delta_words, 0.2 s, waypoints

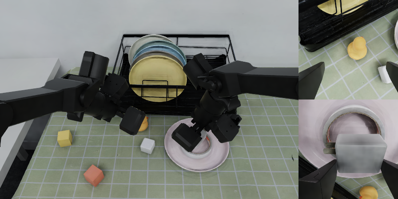R 99 563 423, -20 96 18, -65 1 -76, 49. L -96 524 461, 34 81 49, 82 0 -57, 77. Camera 630, -3 71 70, 100 4 0

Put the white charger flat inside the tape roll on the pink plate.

R up 1 tipaway 0 close 10 L right 0 tipaway 0 close 1
